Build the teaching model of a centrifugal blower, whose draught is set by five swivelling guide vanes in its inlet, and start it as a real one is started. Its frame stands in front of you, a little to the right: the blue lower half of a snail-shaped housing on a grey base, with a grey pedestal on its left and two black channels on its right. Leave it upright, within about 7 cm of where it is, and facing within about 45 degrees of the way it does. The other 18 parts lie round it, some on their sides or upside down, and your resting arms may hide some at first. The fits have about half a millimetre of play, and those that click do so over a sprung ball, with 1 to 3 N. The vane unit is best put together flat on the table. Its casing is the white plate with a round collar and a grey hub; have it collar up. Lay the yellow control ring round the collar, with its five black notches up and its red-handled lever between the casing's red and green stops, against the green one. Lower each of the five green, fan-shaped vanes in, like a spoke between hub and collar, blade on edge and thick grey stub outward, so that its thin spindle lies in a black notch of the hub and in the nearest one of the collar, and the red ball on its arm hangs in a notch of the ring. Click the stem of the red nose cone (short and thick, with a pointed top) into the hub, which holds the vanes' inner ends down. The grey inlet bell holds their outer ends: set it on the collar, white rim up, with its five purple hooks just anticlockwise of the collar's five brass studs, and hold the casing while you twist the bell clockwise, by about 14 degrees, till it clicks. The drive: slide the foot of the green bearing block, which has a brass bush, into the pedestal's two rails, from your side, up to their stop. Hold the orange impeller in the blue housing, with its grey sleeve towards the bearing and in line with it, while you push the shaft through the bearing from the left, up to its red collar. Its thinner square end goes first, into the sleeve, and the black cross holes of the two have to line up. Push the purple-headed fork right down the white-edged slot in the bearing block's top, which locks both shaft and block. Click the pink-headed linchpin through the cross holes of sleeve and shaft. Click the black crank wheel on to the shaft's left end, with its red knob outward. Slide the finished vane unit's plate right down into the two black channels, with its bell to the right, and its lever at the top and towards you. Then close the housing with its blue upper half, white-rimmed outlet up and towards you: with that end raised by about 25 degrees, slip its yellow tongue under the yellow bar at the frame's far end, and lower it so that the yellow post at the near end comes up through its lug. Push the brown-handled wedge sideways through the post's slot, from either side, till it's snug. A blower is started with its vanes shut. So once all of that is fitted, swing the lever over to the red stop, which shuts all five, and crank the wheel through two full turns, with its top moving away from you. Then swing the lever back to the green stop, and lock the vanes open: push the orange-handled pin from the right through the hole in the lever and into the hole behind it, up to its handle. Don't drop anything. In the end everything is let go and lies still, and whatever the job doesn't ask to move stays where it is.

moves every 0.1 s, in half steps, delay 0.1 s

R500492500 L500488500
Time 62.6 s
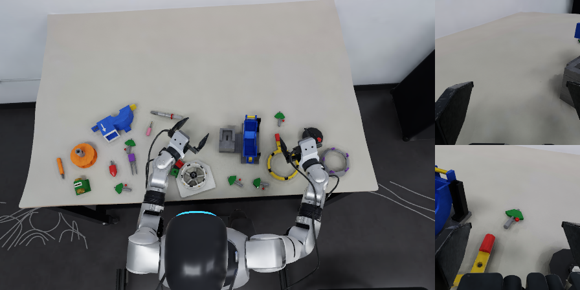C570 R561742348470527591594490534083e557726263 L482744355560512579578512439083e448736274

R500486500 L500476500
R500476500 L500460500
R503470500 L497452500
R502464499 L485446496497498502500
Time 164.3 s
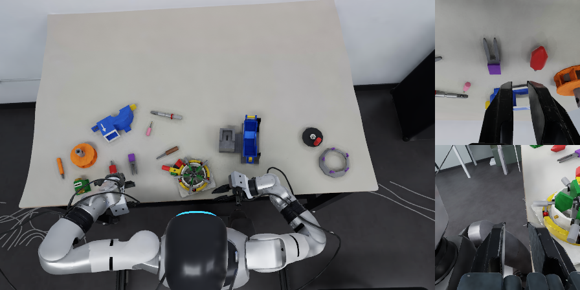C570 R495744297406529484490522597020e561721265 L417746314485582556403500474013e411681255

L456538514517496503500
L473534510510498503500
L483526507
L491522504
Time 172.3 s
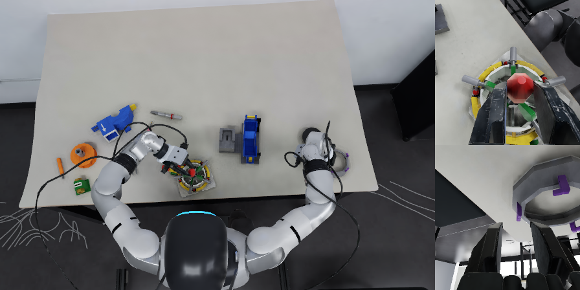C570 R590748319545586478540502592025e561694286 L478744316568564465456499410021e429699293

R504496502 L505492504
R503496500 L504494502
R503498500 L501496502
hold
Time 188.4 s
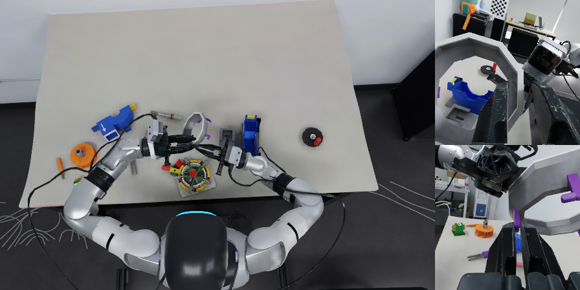C570 R484711326405480523527479594005e558708286 L484701325599505513513474404006e416692280

L500500500500500500493
hold
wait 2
R500500500500500500514
R500500500500500500511
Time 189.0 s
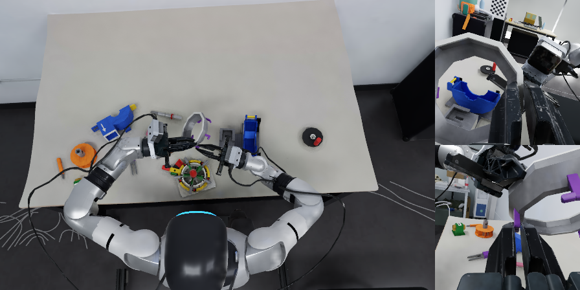C570 R484711326405480523527479594007e558708286 L484701325599505513513474404005e416692280

R500500500499500498508
hold
hold
hold
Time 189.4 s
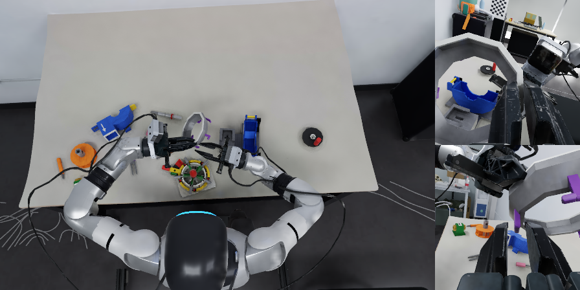C570 R484711326405481523527479594015e558708285 L484701325599505513513474404005e416692280

R513502498
R525506494
R539512486500500497500
R544516483499500496500
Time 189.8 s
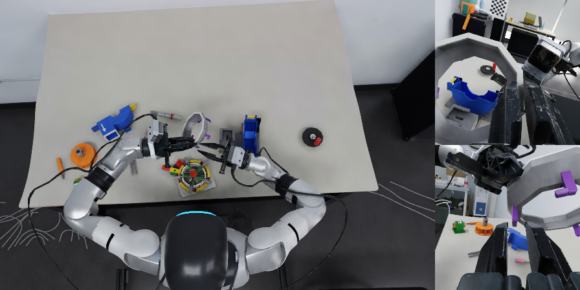C570 R488712325405482524528479594015e560706283 L484701325599505513513474404005e416692280

R538536477490500480500
R528556470483500466500
R513586461471498447500 L499518491502502513496
R502602454465498434500 L498538480506504525496
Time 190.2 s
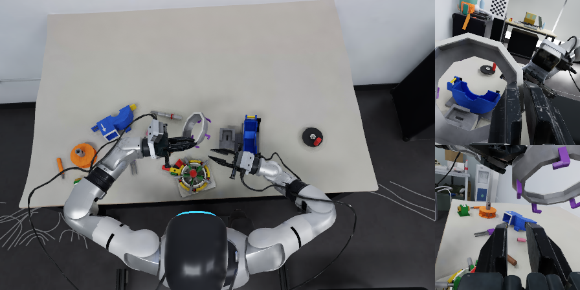C570 R494720321403501526525482595015e564702280 L484701325599506512514474404005e416692279

R496612451460498428500 L494564465509508543496
R501616450460500425500 L494580457509510553496
R504610455464502433500 L492594449510510562496
R508598460469502441500 L490602445511510566496
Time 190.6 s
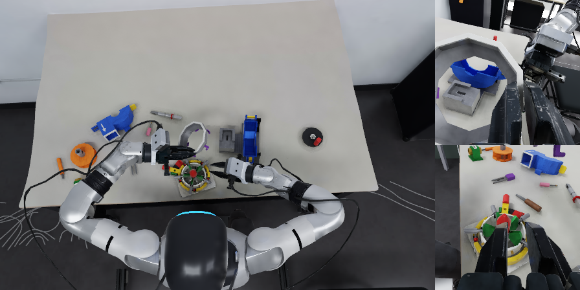C570 R493736314413545521519492598015e566695280 L483712318594533509514484402005e415689277

R508580470476502456500 L487604445512512568496
R507566475481502467500 L487604445512512568496
R508548487489502481500 L486602453510510562496e504510509
R507534493494502492500 L486596461509508553496e506518515
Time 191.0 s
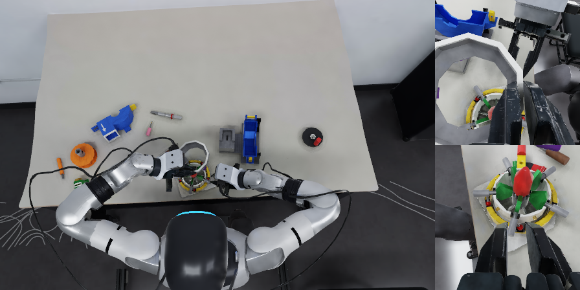C570 R494747310425564515519499598015e564695283 L481729308575566505510495401005e415688277

R506520498 L491576477506504533496
R503512498 L493560490506502518496
R502506499 L494550495501500509496
R500506497 L498542497
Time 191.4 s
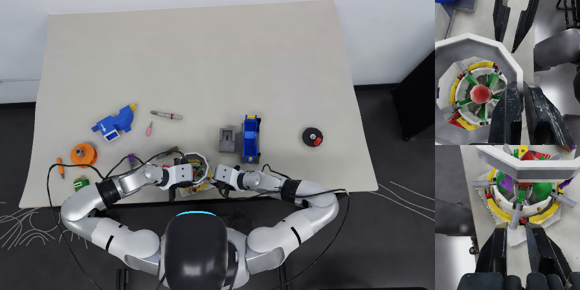C570 R495749310425565516521500598015e563696283 L480740305565576505508499400005e415691279

R500506497 L497532500
R500506497 L497526500
R502504499 L497518500
L499510498
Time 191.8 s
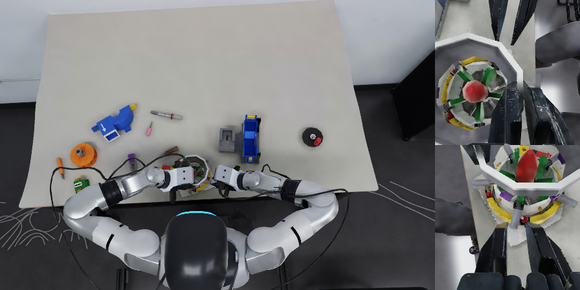C570 R495750310426565515520500598015e563696283 L480743305565576506509500400005e416693279

L500508497
L500508497
L500506497
L499506496
L498506497
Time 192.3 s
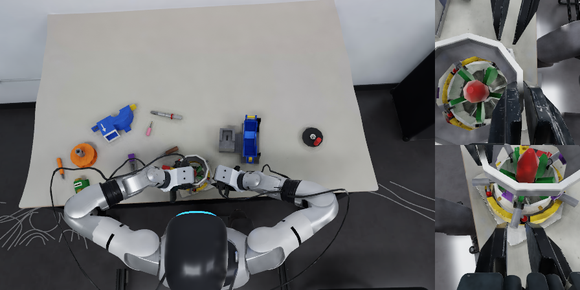C570 R495750310426565515520500598015e563696283 L480744305564576505509500400005e416693279

L498504497
hold
hold
hold
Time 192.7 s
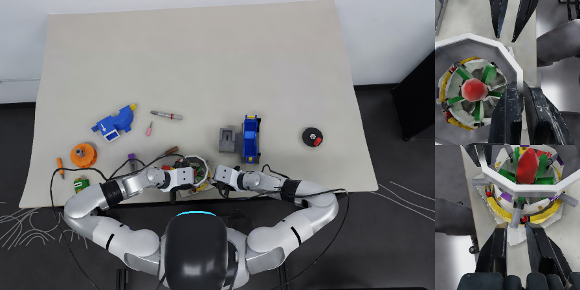C570 R495750310426565515520500598015e563696283 L480744305564576505508500400005e416693279

R502502499500500500484 L502502499
R502506499500498500484 L502504499
R502508499500498500495 L502506499
R503508500 L502506499499502498496
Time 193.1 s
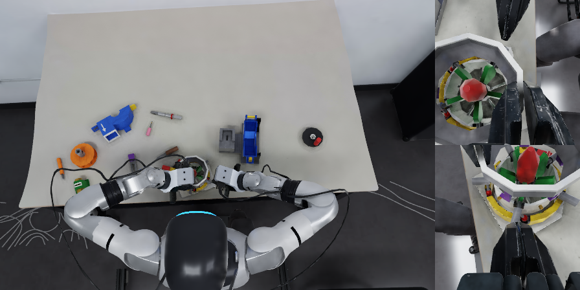C570 R495751310426565516520500598000e563697283 L480745305564576505508500400005e416694279

R501504502
hold
hold
hold
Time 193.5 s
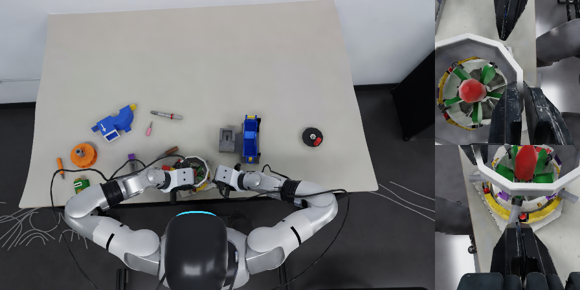C570 R495751310426565516520500598000e563697283 L480745305565576505508500400005e416694279

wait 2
R499506498 L500502500
R499512498 L500504497
R500514500 L500504497
R503516500
